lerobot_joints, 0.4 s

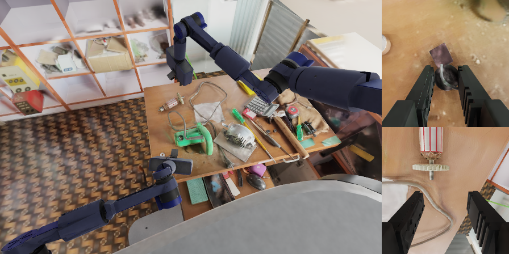R joints -31 86 59 -45 23 86 -83, 687 -231 165, 24 -2 -97, 95 21 23, 34. L joints 50 102 -1 -76 -13 75 -64, 356 -89 33, 43 -24 -87, -47 -88 0, 18. Base. Head -22 56. Camera 43 -29 765, 52 -21 -83, -38 -93 0
{"right_j1.pos": -31.1, "right_j2.pos": 86.4, "right_j3.pos": 59.1, "right_j4.pos": -45.4, "right_j5.pos": 22.6, "right_j6.pos": 85.7, "right_j7.pos": -83.0, "right_grip.pos": 42, "left_j1.pos": 50.3, "left_j2.pos": 102.2, "left_j3.pos": -0.6, "left_j4.pos": -76.4, "left_j5.pos": -13.3, "left_j6.pos": 75.1, "left_j7.pos": -64.0, "left_grip.pos": 22, "forward.pos": 0.0, "left.pos": 0.0, "turn_left.pos": 0.0, "pan.pos": -22.0, "tilt.pos": 56.1}

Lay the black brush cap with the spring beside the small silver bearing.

{"right_j1.pos": -31.1, "right_j2.pos": 86.4, "right_j3.pos": 59.1, "right_j4.pos": -45.4, "right_j5.pos": 22.6, "right_j6.pos": 85.7, "right_j7.pos": -83.0, "right_grip.pos": 41, "left_j1.pos": 48.8, "left_j2.pos": 101.7, "left_j3.pos": -1.7, "left_j4.pos": -74.2, "left_j5.pos": -14.9, "left_j6.pos": 72.8, "left_j7.pos": -62.2, "left_grip.pos": 0, "forward.pos": 0.0, "left.pos": 0.0, "turn_left.pos": 0.0, "pan.pos": -22.0, "tilt.pos": 56.0}
